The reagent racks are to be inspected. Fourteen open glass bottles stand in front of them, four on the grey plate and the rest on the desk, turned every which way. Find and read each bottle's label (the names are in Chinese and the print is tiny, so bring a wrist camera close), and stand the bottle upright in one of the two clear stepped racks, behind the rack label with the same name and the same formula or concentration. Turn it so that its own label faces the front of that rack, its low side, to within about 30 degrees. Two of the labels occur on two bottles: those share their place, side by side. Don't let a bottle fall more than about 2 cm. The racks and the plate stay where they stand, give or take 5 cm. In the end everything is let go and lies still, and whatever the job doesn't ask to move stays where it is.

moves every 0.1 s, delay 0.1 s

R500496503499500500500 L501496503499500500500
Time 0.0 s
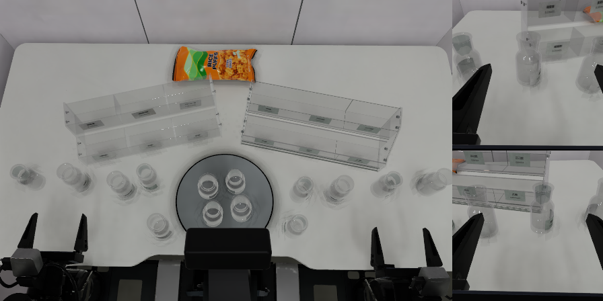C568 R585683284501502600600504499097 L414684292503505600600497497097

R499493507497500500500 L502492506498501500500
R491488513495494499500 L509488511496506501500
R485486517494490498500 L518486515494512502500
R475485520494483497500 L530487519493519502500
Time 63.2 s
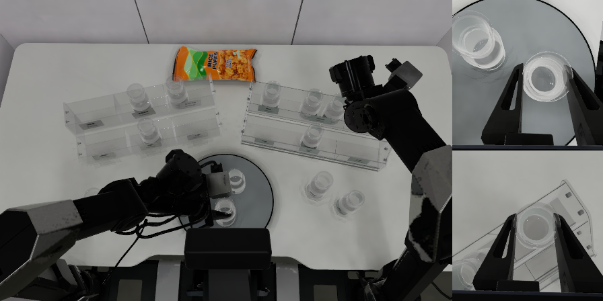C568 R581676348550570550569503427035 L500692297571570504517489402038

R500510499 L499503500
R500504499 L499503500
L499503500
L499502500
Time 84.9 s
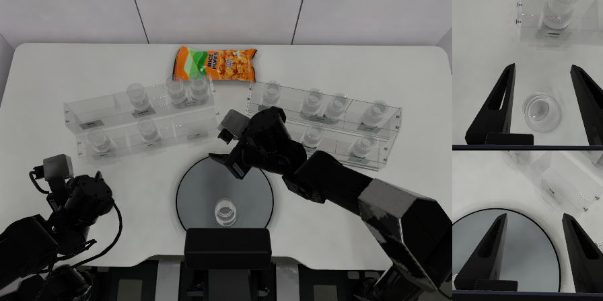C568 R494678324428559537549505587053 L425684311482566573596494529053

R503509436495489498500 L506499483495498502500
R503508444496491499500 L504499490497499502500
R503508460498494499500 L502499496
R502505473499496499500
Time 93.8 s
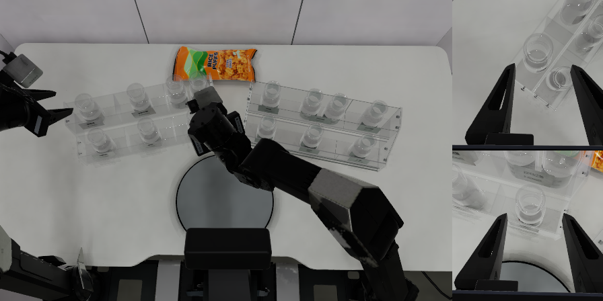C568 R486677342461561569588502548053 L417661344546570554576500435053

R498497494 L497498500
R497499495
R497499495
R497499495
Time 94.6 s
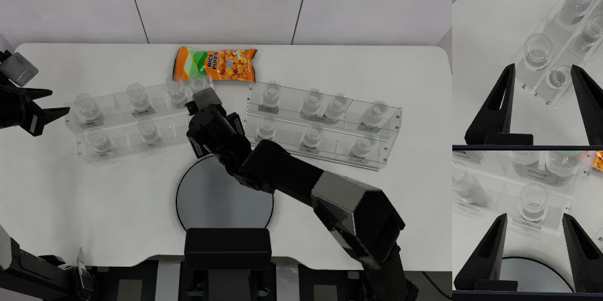C568 R485676340461562568587502549053 L417660344547570554576500435053

hold
hold
hold
hold
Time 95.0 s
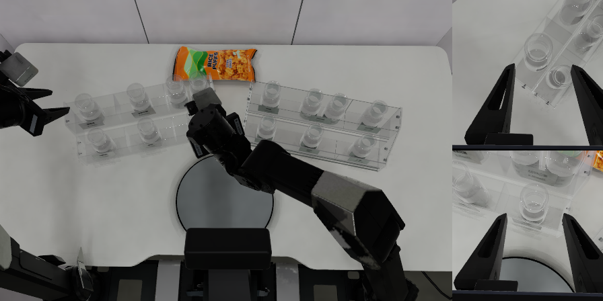C568 R485676340461562568587502549053 L417660344547570554576500435053

hold
hold
hold
hold
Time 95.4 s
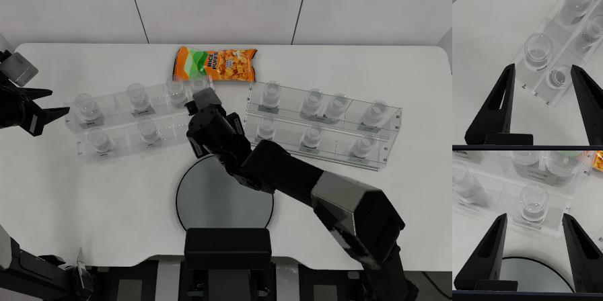C568 R485676340461562568587502549053 L417660344547570554576500435053

hold
hold
hold
hold
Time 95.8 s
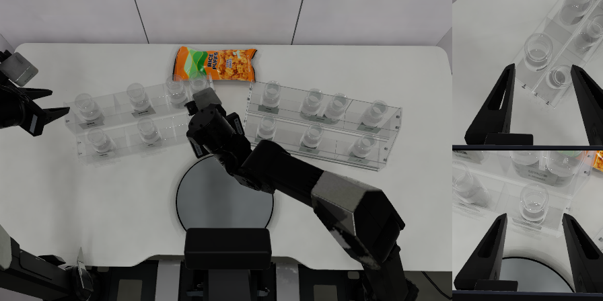C568 R485676340461562568587502549053 L417660344547570554576500435053

done
